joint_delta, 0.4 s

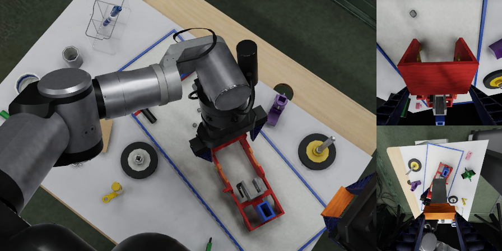R joints -103 -80 77 -114 66 -73 -119, 338 -137 408, 4 20 -98, -100 5 -3, 52. L joints -54 24 -45 -57 66 77 -5, 385 60 81, -12 -24 -96, 89 -45 0, 99. Camera 146 -2 1197, 19 14 -97, 59 -81 0

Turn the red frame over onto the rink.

R500500500500500500500459 L501481496536495479518501
